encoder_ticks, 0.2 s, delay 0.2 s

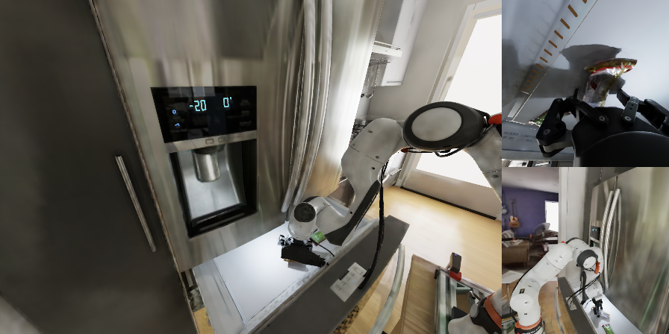R joints -21 41 25 -122 -84 150 132, 555 33 -180, 24 -26 -94, 83 55 6, 84. Camera 265 549 514, 67 -61 -41, -68 -73 -3
1807,2518,2329,655,1091,3757,3551,84

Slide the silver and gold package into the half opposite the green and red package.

1812,2527,2334,666,1070,3779,3425,84
